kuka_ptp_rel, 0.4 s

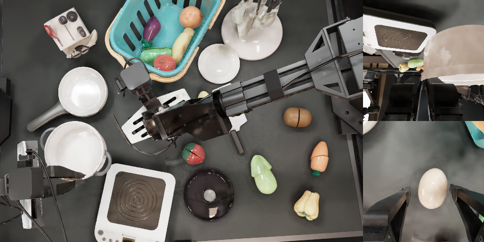R joints 10 33 -5 -23 57 83, -18 40 33, 29 17 -94, 49 -87 -1, 64. L joints -56 -14 57 -105 -47 67, -156 180 135, 5 -80 -60, 100 6 1, 8. Camera -181 -16 819, 18 -1 -98, -7 -100 -1

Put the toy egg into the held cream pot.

R: PTP_REL {A1 -0.09, A2 0.82, A3 -0.02, A4 -0.32, A5 0.39, A6 0.54}
R: GRIP(64.7)
L: PTP_REL {A1 -0.08, A2 0.02, A3 0.00, A4 0.00, A5 -0.02, A6 0.00}
L: GRIP(0.0)
